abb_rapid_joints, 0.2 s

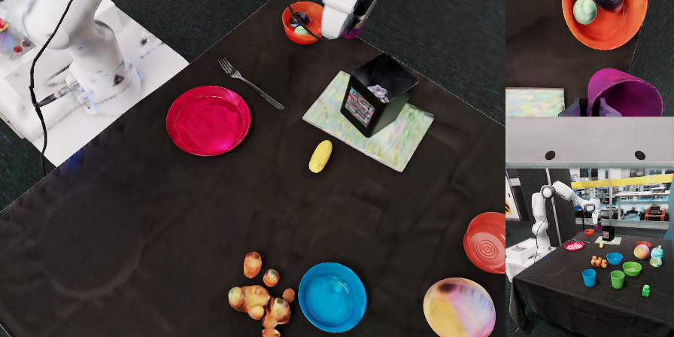R joints 28 7 14 -119 5 131 73, 429 395 126, -3 12 -99, -18 98 12, 4. Camera 749 -270 775, -31 34 -89, 74 67 0
MoveAbsJ [27.9,7.3,13.6,-119.1,4.9,130.8,73.4], vmax, fine, tool0;
g_MoveTo 3.7;

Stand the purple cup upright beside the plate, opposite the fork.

MoveAbsJ [26.3,2.5,13.3,-121.9,5.4,128.2,63.3], vmax, fine, tool0;
g_MoveTo 0.0;
